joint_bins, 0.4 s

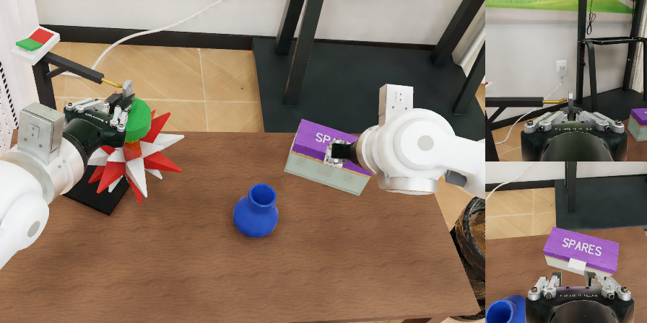R joints -1 43 -53 112 122 -12 75, 535 -168 425, 57 -8 -82, -13 -99 1, 36. L joints 62 -25 -10 -114 -60 13 -3, 566 203 540, 84 -46 -28, -48 -88 -1, 7. Camera 3 199 1130, 58 -21 -79, -13 -98 16

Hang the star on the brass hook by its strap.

128 128 128 128 128 128 128 91 128 129 127 133 128 126 133 0
